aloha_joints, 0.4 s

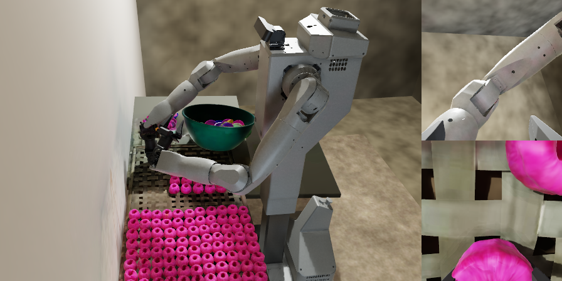R joints -63 -35 94 60 47 54 46, 643 -239 23, -8 -1 -100, 0 100 -1, 41. L joints 40 20 -58 -68 86 -23 99, 510 -65 372, -52 -58 63, -84 49 -24, 59. Camera 537 1515 1332, -10 -82 -56, -99 12 0
[0.705, 0.355, -1.018, -1.186, 1.498, -0.405, 1.726, 0.65, -1.093, -0.603, 1.639, 1.053, 0.816, 0.939, 0.811, 0.46]

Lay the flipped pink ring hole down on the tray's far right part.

[0.712, 0.356, -1.024, -1.174, 1.504, -0.404, 1.735, 0.67, -1.091, -0.596, 1.638, 1.039, 0.827, 0.954, 0.798, 0.40]
